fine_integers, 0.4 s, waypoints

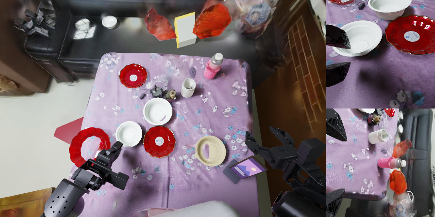R 381 -331 244, 79 22 -57, 27 -96 -1, 92. L 282 237 55, 54 -19 -82, -77 29 -57, 27. Camera 208 22 887, 33 3 -94, 9 -100 0
38111,-33147,24365,-26489,-3535,-13836,9240,28153,23664,5527,-15481,22212,-6871,2702

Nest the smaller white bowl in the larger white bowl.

38111,-33148,24366,-26489,-3535,-13836,9240,29306,23058,3764,-15502,22195,-6919,2592
